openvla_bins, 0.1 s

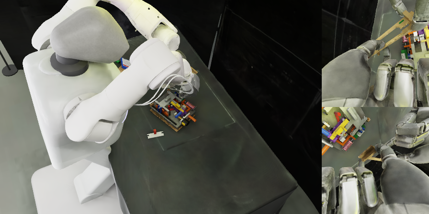R 105 -95 1341, -26 13 96, -79 -60 -13, 44, tips -53 -69 200, -50 -124 200, -27 -77 97, -8 -80 92, 11 -86 81. L 120 -152 1387, 67 73 14, -53 34 78, 2, tips -41 87 189, -43 97 188, -27 78 98, -5 79 94, 13 85 84. Camera 1223, 1 -61 -80

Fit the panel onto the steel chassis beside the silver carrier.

128 128 128 128 128 128 126 128 128 128 128 128 128 128 128 128 128 128 128 128 128 128 128 128 128 128 128 128 0 128 128 128 128 128 128 128 128 128 128 128 128 128 128 128
